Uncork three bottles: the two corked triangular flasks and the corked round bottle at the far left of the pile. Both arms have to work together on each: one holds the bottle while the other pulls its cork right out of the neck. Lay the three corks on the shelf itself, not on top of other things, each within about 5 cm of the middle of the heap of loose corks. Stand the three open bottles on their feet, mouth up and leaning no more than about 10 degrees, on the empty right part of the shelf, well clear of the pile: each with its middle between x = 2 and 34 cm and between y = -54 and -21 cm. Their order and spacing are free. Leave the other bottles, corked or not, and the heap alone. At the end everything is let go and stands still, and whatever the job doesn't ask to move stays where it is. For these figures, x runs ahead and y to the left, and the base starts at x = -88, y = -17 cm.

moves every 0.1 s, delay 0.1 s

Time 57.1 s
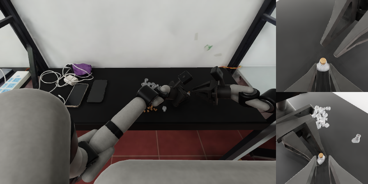C545 R560609360420540545549501587019e616541265 L559618361585545527531499405018e458595282

R503501501 L501495502
R503501501 L500495502
R503501501 L500496503
R502501501 L500495503
L500496502
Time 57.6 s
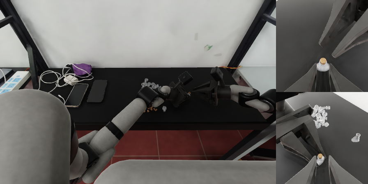C545 R561609360421541545550501587019e616541265 L559618361585545527531499405018e459595282

L500497502
L500497501
L500497501
L500498501
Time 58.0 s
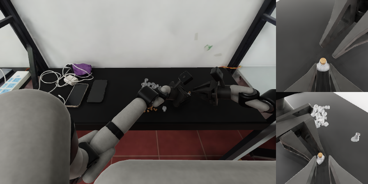C545 R561609360421541545550500587019e616541265 L559617361585545527531499405018e459595282

hold
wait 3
R497500500
R494500500
R494500500
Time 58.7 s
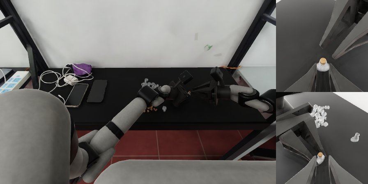C545 R561609361421541546550500587019e616542266 L559617361585545528531499405018e459595282

R493499500
R492500501
R493499501
R492498501
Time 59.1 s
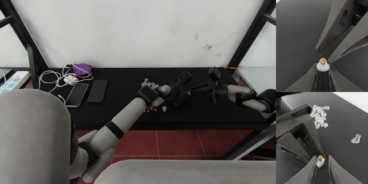C545 R559610361421540546550500586019e616543266 L559617361585545528531499405018e459595282

R493498501
R494498500
R496497499
R497497499
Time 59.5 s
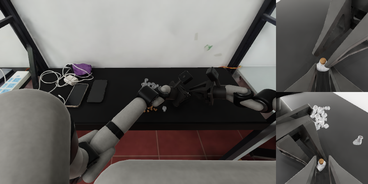C545 R558611362421541546550500586019e616543267 L559617361585545528531499405018e459595282

R497497499
R498497500
R499498500
hold
